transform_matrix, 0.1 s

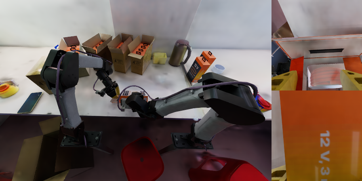R 235 19 67, 79 29 -53, 56 0 83, 49. L 256 135 70, -44 -54 -71, 85 0 -53, 53. Camera -105 5 579, 62 1 -78, 2 -100 0
right matrix: -0.245 0.558 0.793 0.235 0.956 0.000 0.295 0.019 0.165 0.830 -0.533 0.067; gripper: 0.049
left matrix: -0.292 0.847 -0.445 0.256 0.839 0.003 -0.544 0.135 -0.460 -0.532 -0.711 0.070; gripper: 0.053

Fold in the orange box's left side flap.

right matrix: -0.253 0.566 0.784 0.233 0.955 0.016 0.296 0.018 0.155 0.824 -0.545 0.065; gripper: 0.004
left matrix: -0.285 0.832 -0.477 0.255 0.854 -0.006 -0.521 0.141 -0.436 -0.555 -0.708 0.066; gripper: 0.052
